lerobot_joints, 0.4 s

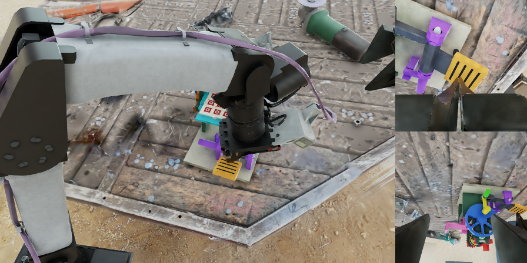R joints -4 118 116 -88 -15 90, 396 -247 174, 1 26 -96, -100 6 0, 78. L joints -54 110 88 -60 1 27, 226 13 85, 7 -13 -99, -98 -17 -4, 0. Camera -82 1 558, 61 15 -78, 15 -99 -8
{"right_j1.pos": -4.0, "right_j2.pos": 117.9, "right_j3.pos": 115.6, "right_j4.pos": -87.8, "right_j5.pos": -15.2, "right_j6.pos": 89.7, "right_grip.pos": 90, "left_j1.pos": -53.7, "left_j2.pos": 110.3, "left_j3.pos": 88.2, "left_j4.pos": -59.7, "left_j5.pos": 1.3, "left_j6.pos": 26.7, "left_grip.pos": 0}

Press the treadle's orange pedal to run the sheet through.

{"right_j1.pos": -4.0, "right_j2.pos": 117.9, "right_j3.pos": 115.6, "right_j4.pos": -87.8, "right_j5.pos": -15.2, "right_j6.pos": 89.7, "right_grip.pos": 89, "left_j1.pos": -54.5, "left_j2.pos": 107.6, "left_j3.pos": 86.6, "left_j4.pos": -59.3, "left_j5.pos": 1.8, "left_j6.pos": 25.2, "left_grip.pos": 0}
